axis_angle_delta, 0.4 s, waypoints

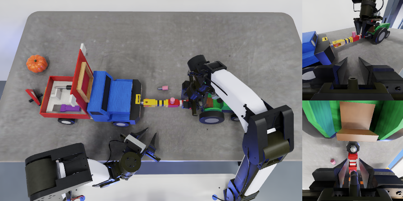R 341 -141 65, -2 28 -96, -100 2 3, 33. L 224 -10 51, 79 -51 -33, -55 -83 -4, 34. Camera 9 -5 835, 41 -1 -91, -1 -100 1

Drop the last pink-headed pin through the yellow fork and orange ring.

right position: 1.3 -0.8 4.1; rotation: 0.66 0.66 -0.37 1.7; gripper: 3.4
left position: -1.0 1.3 0.9; rotation: -0.69 -0.72 -0.05 4.4; gripper: 3.3
